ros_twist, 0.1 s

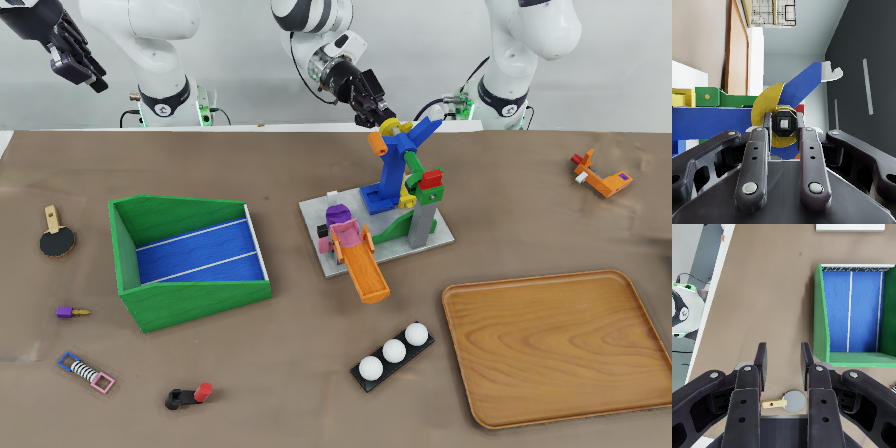R 350 -394 340, -10 32 -94, 95 30 0, 30. L 270 92 172, 83 56 1, -2 1 100, 25. Camera 1030 -45 896, -58 3 -82, 2 100 2

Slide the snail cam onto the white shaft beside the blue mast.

right_twist: {linear: {x: 0.000, y: 0.000, z: 0.000}, angular: {x: 0.00, y: 0.00, z: 0.00}}
right_gripper: {position: 0.030}
left_twist: {linear: {x: 0.021, y: 0.004, z: 0.001}, angular: {x: 0.00, y: 0.00, z: 0.00}}
left_gripper: {position: 0.000}
